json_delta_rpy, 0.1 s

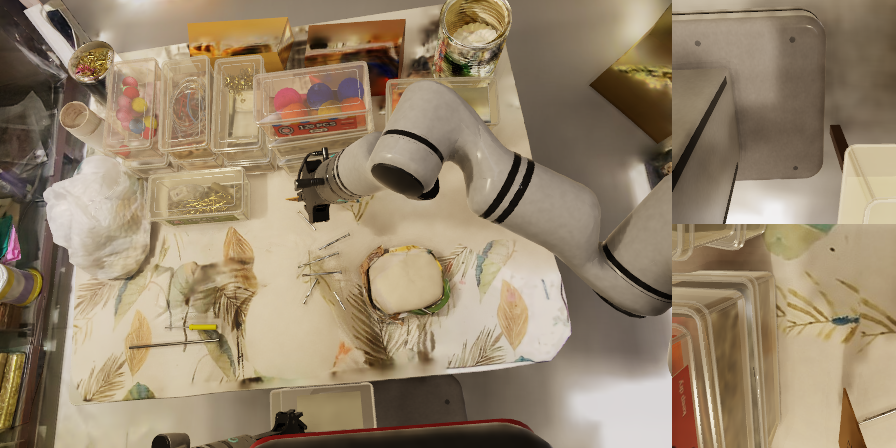R 390 75 96, 23 43 -87, -96 -2 -26, 1. L 40 114 -13, -1 -45 -89, 100 -2 0, 2. Camera 156 -19 715, 28 8 -96, -9 -99 -11

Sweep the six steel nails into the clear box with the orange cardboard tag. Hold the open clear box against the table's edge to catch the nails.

{"right": {"position": {"x": 1.2, "y": 1.3, "z": -1.1}, "rotation": {"roll": 0.1, "pitch": 0.1, "yaw": -0.1}, "grip": 0.00}, "left": {"position": {"x": 1.1, "y": -3.1, "z": -0.7}, "rotation": {"roll": -0.1, "pitch": 0.0, "yaw": 0.3}, "grip": 0.00}}
